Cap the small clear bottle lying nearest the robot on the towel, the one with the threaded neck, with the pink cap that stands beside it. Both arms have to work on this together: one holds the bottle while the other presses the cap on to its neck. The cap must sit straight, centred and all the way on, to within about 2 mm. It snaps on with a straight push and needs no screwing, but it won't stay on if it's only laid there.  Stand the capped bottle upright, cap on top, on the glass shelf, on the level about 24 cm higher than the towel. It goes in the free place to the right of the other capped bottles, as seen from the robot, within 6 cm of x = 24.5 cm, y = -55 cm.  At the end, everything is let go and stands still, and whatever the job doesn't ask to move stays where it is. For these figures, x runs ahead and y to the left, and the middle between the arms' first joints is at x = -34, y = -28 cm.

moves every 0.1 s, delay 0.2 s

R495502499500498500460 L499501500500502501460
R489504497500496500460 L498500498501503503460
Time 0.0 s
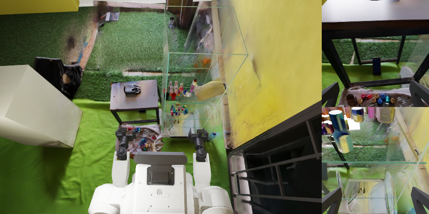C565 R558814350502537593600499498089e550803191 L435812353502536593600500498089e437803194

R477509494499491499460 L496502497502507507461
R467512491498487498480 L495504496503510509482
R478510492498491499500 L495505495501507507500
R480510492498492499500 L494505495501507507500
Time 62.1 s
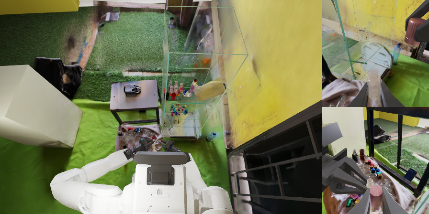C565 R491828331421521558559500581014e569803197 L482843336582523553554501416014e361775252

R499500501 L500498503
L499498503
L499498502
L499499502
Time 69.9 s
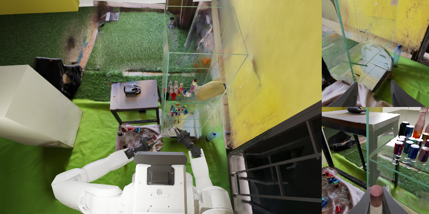C565 R520815350443518580582499558014e565805199 L483843337582522554555499416041e362776253

R522489506501506500490
R519490506501506501490
R524489507500508501490
R534485510500510500490
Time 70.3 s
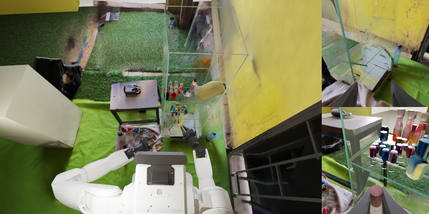C565 R531810353451518585587498550014e565804198 L483843337581522554555499417041e362776253

R521489506501506500490
R518493510500506500490
R522494517499509501490
R529492521500511501490
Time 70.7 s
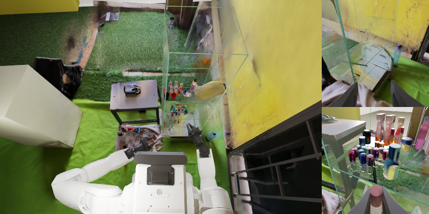C565 R541806356461518590591498540014e564805198 L483843337581522554555499417041e362776253

R526491527501510500490
R522497530499509500490
R520499530499508500490
R516499530499506500490
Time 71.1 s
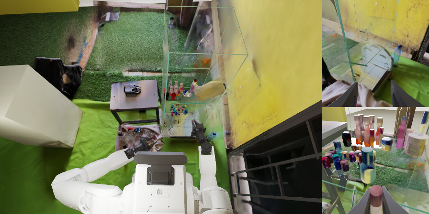C565 R551804362472519594596498529014e561807202 L483843337581522554555499417041e362776253

R512501529499504500490
R509502526500503500490
R506500516
R504502512500501499490
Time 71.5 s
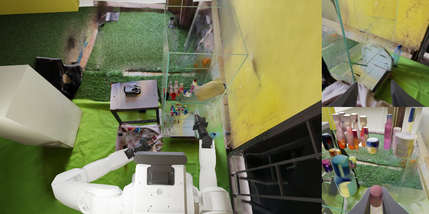C565 R557805374479521596598500521014e560810214 L483843337581522554555499417041e362776253

R503504513
R503505513
R502501511
R501502508500501500490
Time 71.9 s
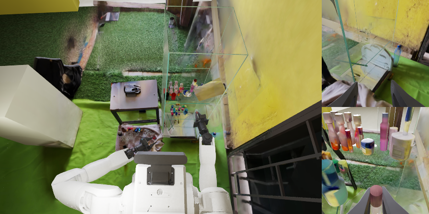C565 R559807378481522596598499520014e560811219 L483843337581522554555499417041e362776253

R500505506
R501505505
R501505503
R501504502
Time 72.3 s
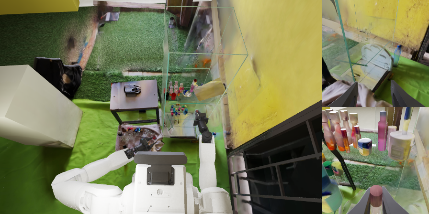C565 R560808382481522596598500519014e560811222 L483843337581522554555499417041e362776253

R500503501
R500504501
R500503501
R500503500
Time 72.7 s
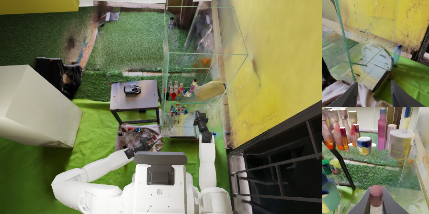C565 R560809382481522596598499519014e560811222 L483843337581522554555499417041e362776253

R500503500
R500503500
R500502501
R500502501
R500502500
R500502500
R500502500
R500502500
R500502500
R500502500
R500502500
hold
R500501500499500500526
R500501500499500500526
R500501500500500500522
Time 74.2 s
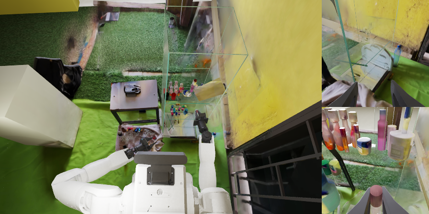C565 R560809382482521596598499519016e560811222 L483843337581522554555499417041e362776253

R500497500501500500505
R501497500
R500496501
R500495501
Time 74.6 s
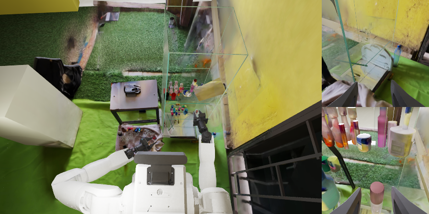C565 R560811382482523596598499519039e560811222 L483843337581522554555499417041e362776253

R501493497502500501500
R502491493503500501500
R504485483505500501500
R506482474506500501500
R506481470507499502500
R505482470507499502500
R504486478505500501500
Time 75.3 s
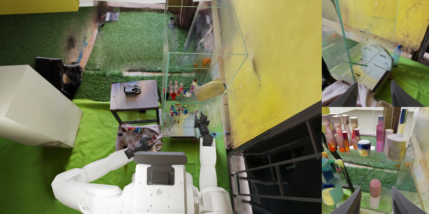C565 R561806376482517597598498518039e559810216 L483843337581522554555499417041e362776253

R502490485503500501500
R500493493
R499494497
R500494499
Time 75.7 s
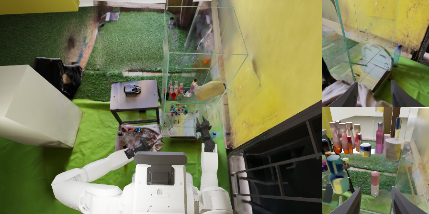C565 R563803368482513598598498518039e559808207 L483843337581522554555499417041e362776253

R500494500
R500496500
R500497500
hold
